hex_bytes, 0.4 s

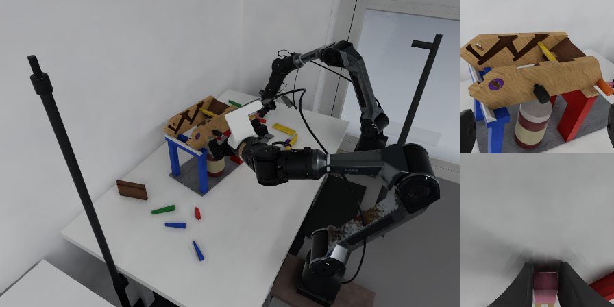R 136 759 1219, -33 94 -10, 27 -1 -96, 15. L -3 481 676, -36 29 89, 88 -21 43, 88. Camera 775, 0 63 78, 100 0 0

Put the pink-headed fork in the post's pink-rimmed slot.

7818076BB7FC8037F9FFF800800800800800800011
